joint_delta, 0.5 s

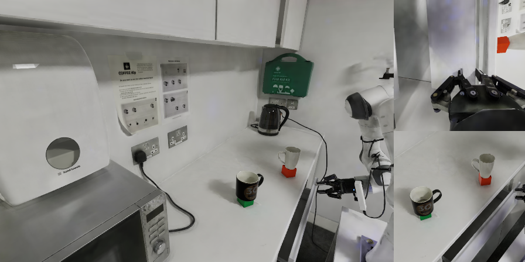R joints -36 34 -41 -145 90 88 -75, 277 -293 -78, 90 29 -34, 35 0 94, 41. Camera 238 785 585, 60 -72 -35, -77 -63 -1

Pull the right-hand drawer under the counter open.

R421568450514404492439499
